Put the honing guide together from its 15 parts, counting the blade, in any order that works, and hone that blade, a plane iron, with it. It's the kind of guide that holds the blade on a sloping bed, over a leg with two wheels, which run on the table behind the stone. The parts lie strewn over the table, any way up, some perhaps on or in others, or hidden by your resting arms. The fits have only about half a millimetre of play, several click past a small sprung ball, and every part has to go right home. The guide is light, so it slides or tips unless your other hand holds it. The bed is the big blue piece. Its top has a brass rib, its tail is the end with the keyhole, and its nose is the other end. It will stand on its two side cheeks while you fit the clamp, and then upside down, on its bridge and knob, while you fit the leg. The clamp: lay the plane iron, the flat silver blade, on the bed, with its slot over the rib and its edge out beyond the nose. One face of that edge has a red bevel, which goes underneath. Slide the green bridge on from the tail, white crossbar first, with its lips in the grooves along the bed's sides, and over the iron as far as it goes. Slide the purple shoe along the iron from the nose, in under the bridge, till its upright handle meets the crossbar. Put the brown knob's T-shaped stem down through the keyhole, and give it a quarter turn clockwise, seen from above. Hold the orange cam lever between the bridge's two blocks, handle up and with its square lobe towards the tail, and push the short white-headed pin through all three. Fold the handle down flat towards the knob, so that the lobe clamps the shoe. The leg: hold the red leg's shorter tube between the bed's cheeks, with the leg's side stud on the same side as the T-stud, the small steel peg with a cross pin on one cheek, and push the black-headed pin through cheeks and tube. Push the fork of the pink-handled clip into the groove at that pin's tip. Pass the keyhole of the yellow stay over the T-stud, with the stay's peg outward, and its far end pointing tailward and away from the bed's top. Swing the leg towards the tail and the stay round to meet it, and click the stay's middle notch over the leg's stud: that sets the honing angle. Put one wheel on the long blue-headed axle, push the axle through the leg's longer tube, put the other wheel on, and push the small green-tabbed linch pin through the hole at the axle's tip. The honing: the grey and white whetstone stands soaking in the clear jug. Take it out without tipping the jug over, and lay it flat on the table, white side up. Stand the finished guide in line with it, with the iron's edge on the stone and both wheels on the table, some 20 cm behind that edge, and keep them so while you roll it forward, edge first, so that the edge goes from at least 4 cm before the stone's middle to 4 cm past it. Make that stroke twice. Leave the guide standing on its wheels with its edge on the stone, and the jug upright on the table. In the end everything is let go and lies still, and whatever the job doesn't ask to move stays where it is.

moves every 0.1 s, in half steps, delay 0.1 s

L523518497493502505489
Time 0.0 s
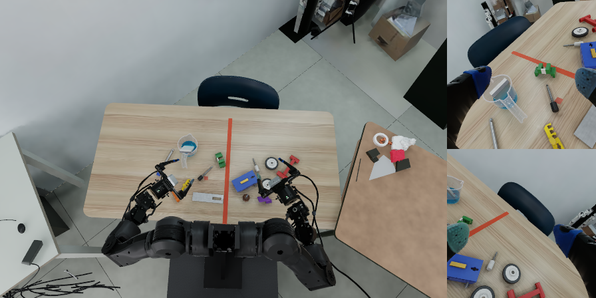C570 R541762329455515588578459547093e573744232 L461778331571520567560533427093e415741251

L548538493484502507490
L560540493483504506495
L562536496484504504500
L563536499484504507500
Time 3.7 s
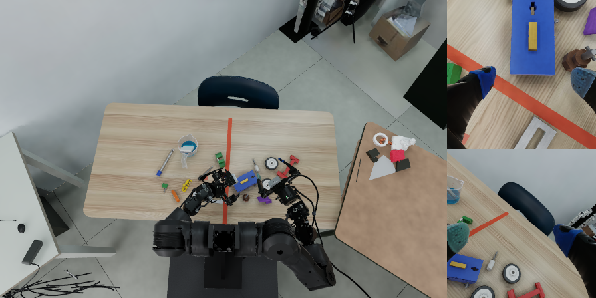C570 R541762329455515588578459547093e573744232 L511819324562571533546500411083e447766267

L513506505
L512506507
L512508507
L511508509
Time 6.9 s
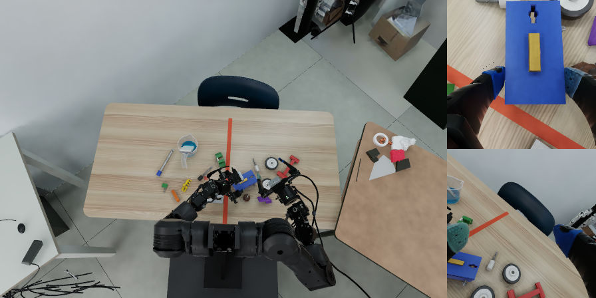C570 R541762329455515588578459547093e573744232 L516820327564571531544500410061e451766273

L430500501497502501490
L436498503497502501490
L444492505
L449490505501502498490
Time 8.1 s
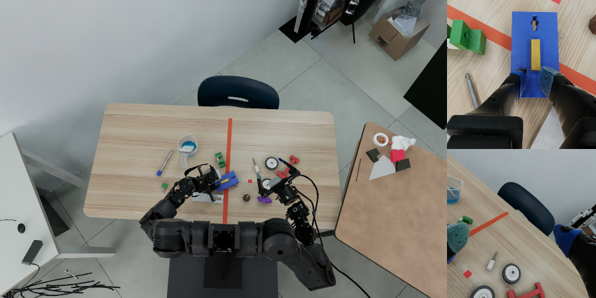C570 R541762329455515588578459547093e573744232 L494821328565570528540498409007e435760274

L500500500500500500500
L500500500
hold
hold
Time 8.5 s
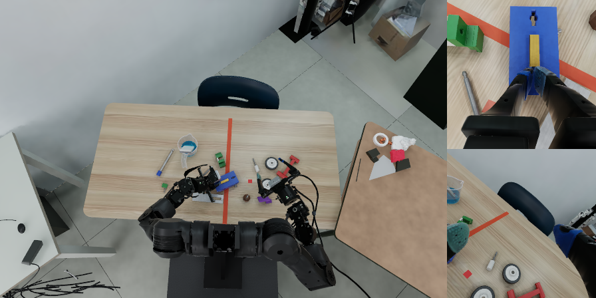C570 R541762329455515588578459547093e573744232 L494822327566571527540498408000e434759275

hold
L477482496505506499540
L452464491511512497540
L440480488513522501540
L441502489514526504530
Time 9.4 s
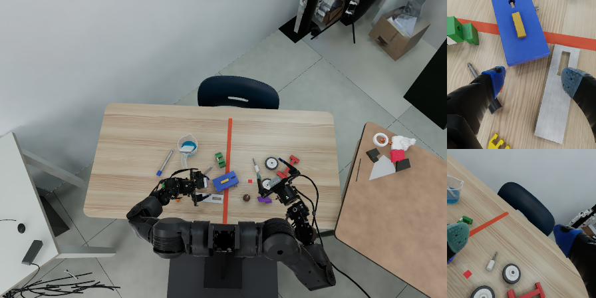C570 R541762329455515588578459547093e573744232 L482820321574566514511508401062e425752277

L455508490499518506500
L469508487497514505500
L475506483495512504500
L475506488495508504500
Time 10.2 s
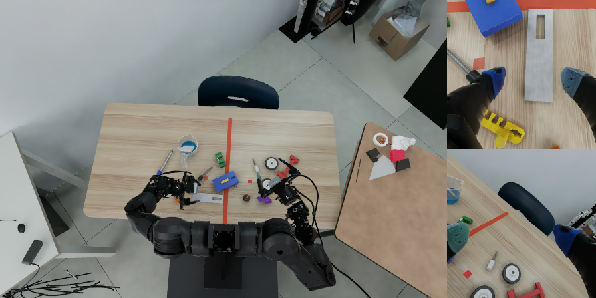C570 R541762329455515588578459547093e573744232 L471823315573569498493504400062e424748281

L486504492496506502500
L490504494
L495502497
hold
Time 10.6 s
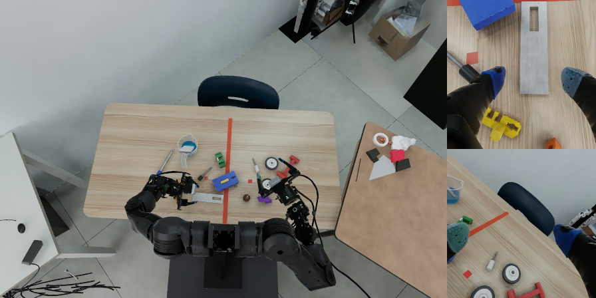C570 R541762329455515588578459547093e573744232 L469823313572570494490502401062e424748281

hold
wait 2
L504504500
L508508498
L511512497
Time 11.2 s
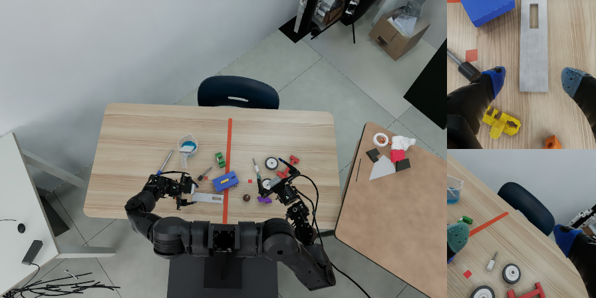C570 R541762329455515588578459547093e573744232 L468824313571570494490502401062e424748282

L515512495
L515514495497502501500
L516514493
L516514493
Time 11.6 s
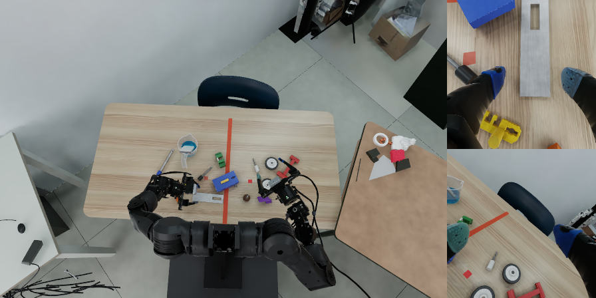C570 R541762329455515588578459547093e573744232 L470826313571570494490502401062e426749282

L515512495
L514514492
L514514492
L515516490
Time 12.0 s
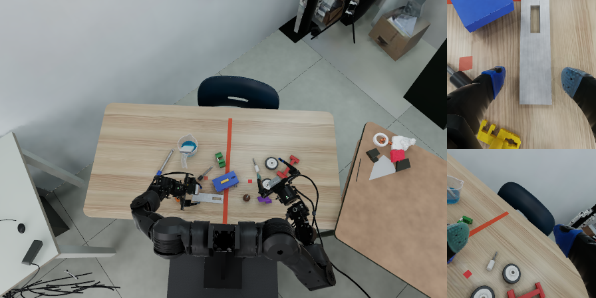C570 R541762329455515588578459547093e573744232 L472828313571570493489501401062e428751283

L514516492
L515516490
L514514492e512514491
L512512491499500502500
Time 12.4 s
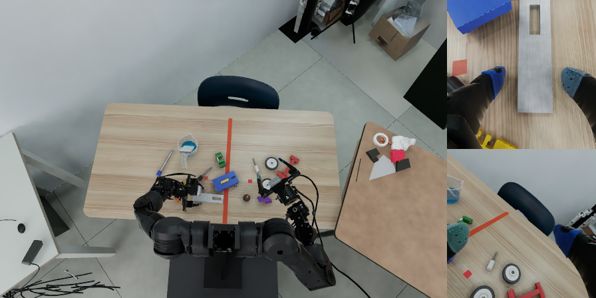C570 R541762329455515588578459547093e573744232 L474830312571570493489502401062e430752283

L511508493
L508504491
L506502494
L505502496
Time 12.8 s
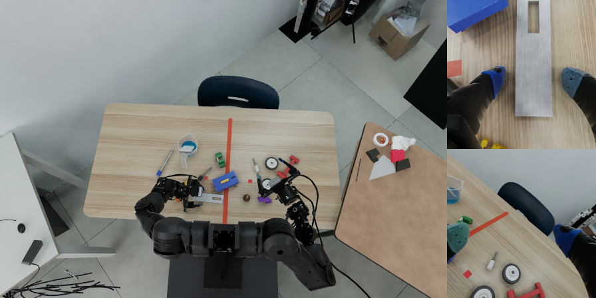C570 R541762329455515588578459547093e573744232 L474831312570571494489502401062e431754282

L505502496
L506500497
L502502497
hold
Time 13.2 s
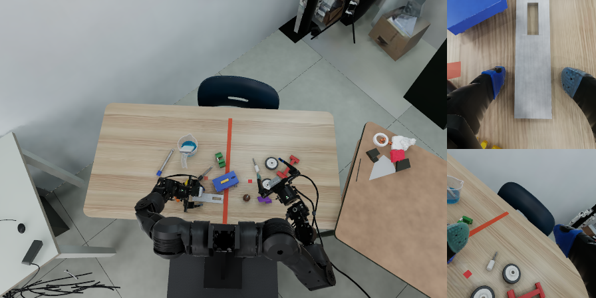C570 R541762329455515588578459547093e573744232 L475831312570571493489501401062e431754282

L501502498498500499460
L500500500500500500460
L499500502500500500460
L497500501500500500461
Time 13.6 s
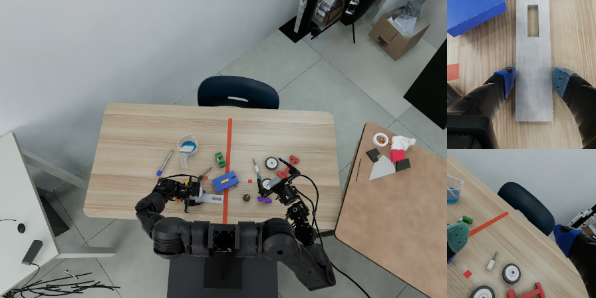C570 R541762329455515588578459547093e573744232 L475832311571570493489501401040e431754282

L499500502500500500461
L499500502500500500461
hold
hold
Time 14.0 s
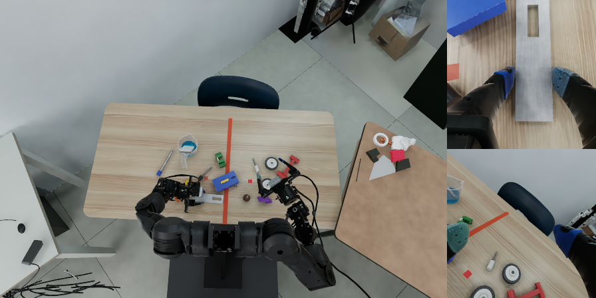C570 R541762329455515588578459547093e573744232 L475832311571570493490501401040e431754282

hold
hold
L503454490500494500490
L508410482500488500490
L510390471499476497490
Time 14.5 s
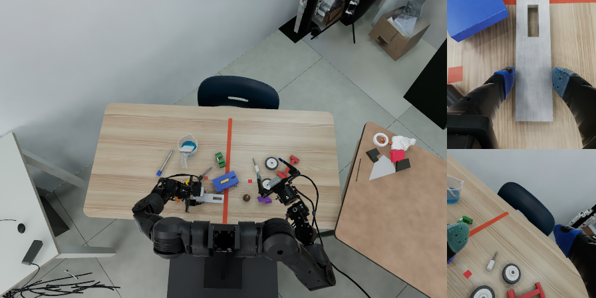C570 R541762329455515588578459547093e573744232 L477827311570571495492501400040e427752279

L504402465497466501490
L512432479496464500490e454450467
L518456501494464499490e475468490
L518484536497468501490
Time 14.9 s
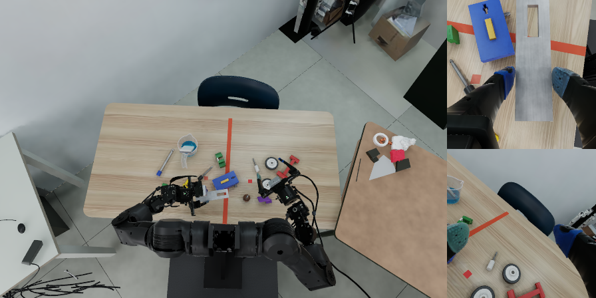C570 R541762329455515588578459547093e573744232 L481810309570570512516500401040e417744270

L524496562501470498490
L528506560502476497490
L524514542503484495490
L516522525502492497490
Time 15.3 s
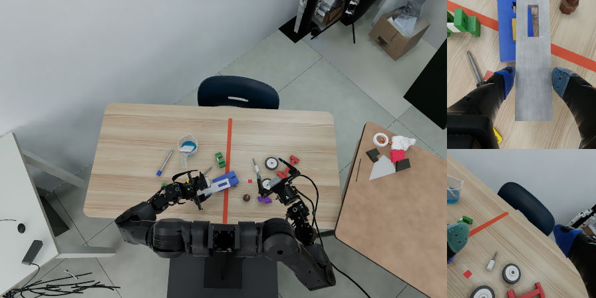C570 R541762329455515588578459547093e573744232 L484811318566572524534500406040e419747271

L512524516
L510518515499496497490
L510514510
L508510509
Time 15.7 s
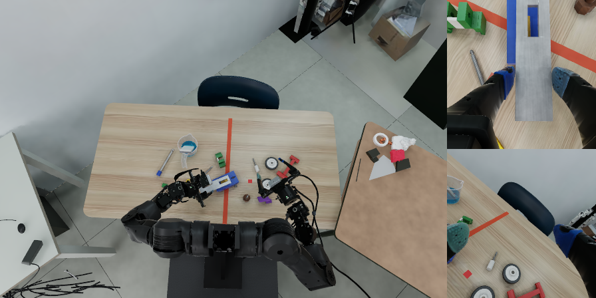C570 R541762329455515588578459547093e573744232 L484816321565571527538500408040e422750273

L509510508502498497490
L509508508
L509510505
L508508507
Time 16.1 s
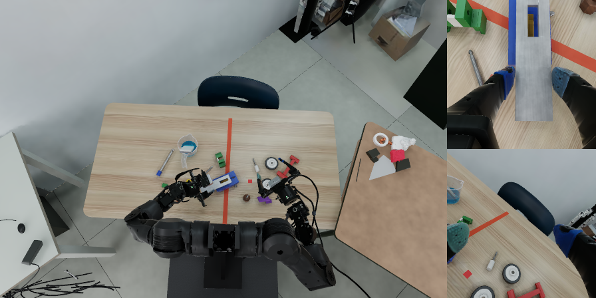C570 R541762329455515588578459547093e573744232 L485818322565571528539500408040e424752273

L506500506
L506496506
L505494503
L506496501
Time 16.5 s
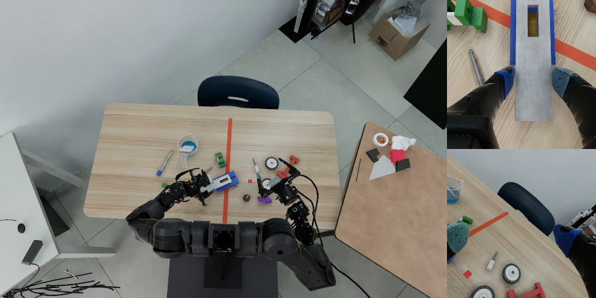C570 R541762329455515588578459547093e573744232 L485820323565571528540500408040e425753274

L504496500
L503496502
L503496502
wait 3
L503504499498498499490
L504510498495498497490
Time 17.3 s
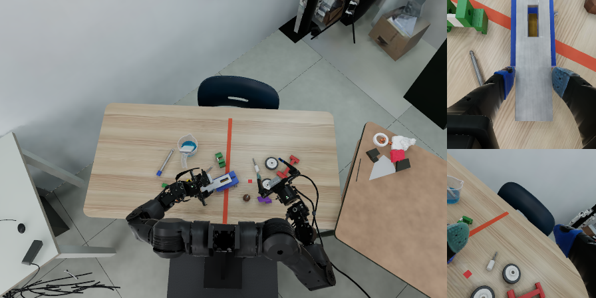C570 R541762329455515588578459547093e573744232 L486819323565570528539501408040e425753274

L505510496
L501508498
hold
hold
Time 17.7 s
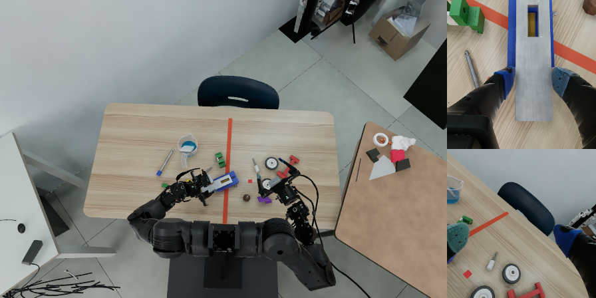C570 R541762329455515588578459547093e573744232 L486821323566570527540498408040e426754274

hold
hold
L499502502
L496506502
L499504502
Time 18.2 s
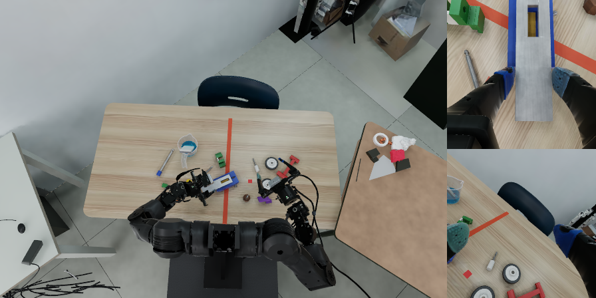C570 R541762329455515588578459547093e573744232 L486821323566570527540498408040e426754274

hold
hold
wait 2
L500504500
L500506500
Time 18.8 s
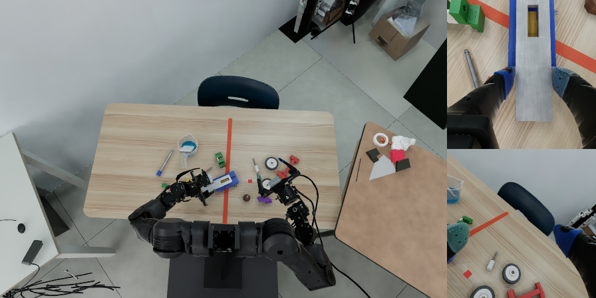C570 R541762329455515588578459547093e573744232 L486821323566570527540498408040e427754274

L500510500
L500512500
L500510500
L500504500
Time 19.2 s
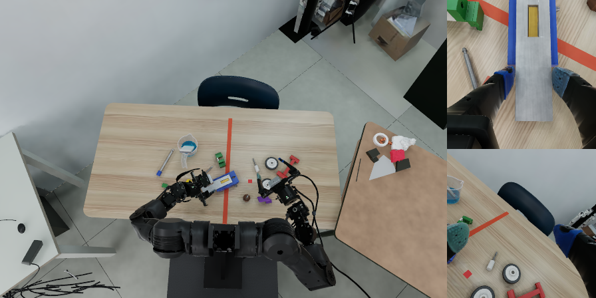C570 R541762329455515588578459547093e573744232 L486823323566570528540498409040e428755275

L499504497
L499504497
L499504497
L499504497
L498504496
L499502497
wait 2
L499500502
L500498504500498500490
L498498503500498500516
L499498502500498500516
L499498502500500500513
